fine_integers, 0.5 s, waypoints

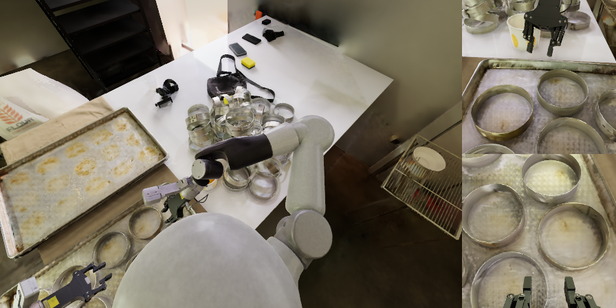R 346 9 121, 18 70 -70, 97 -26 -1, 35. L 333 252 117, 4 -81 -59, -100 -7 2, 35. Camera 68 -42 807, 38 -36 -85, -68 -73 0
34562,904,12109,-19989,-15321,-8372,3524,33291,25236,11668,17234,-15970,8573,3520

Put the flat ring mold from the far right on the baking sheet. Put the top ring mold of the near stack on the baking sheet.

34679,386,14685,-20052,-14839,-8885,4207,32558,25680,13742,17185,-15518,9192,4207
